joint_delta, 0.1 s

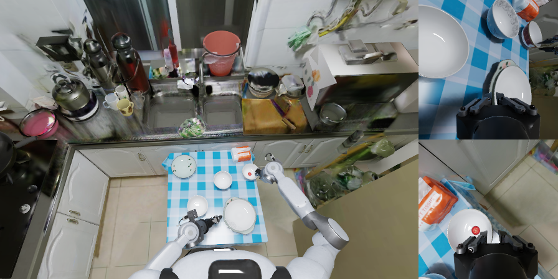R joints -28 51 -19 74 125 -21 57, 540 -278 51, 25 3 -97, -63 -75 -19, 24. L joints 72 -62 9 -108 -88 23 -36, 303 -35 69, 36 -56 -74, 16 -75 64, 10. Camera 76 44 1363, 49 -2 -87, -3 -100 1

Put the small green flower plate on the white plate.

R500500500500500500500501 L480551454474409503479505
